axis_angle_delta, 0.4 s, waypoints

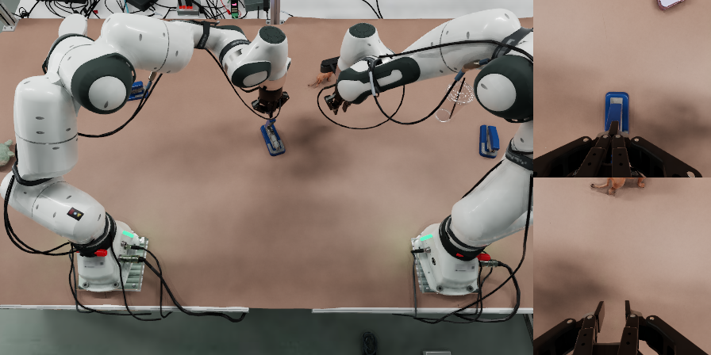R 459 -224 91, -1 -1 -100, 32 -95 0, 32. L 425 23 112, -2 0 -100, 36 -93 -1, 0. Camera -286 19 1137, 42 1 -91, 1 -100 -1

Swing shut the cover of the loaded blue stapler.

right position: 0.0 0.0 0.0; rotation: 0.64 -0.50 0.58 0.5; gripper: 3.2
left position: -4.1 -0.9 -2.2; rotation: -0.51 -0.78 0.36 0.7; gripper: 0.0
